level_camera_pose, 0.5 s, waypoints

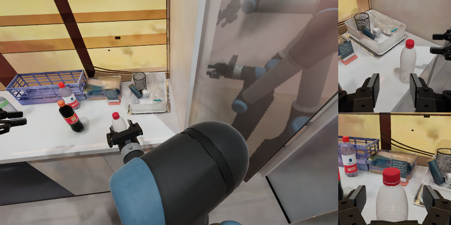R -206 566 427, -45 21 87, 89 0 45, 65. L -489 411 338, 61 52 60, 71 0 -71, 35. Camera 1094, 0 75 66, 100 0 0
R449642357455521587589500545065 L378603335561552560571500429035

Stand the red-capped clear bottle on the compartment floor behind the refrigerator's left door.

R438646374456521587589500545065
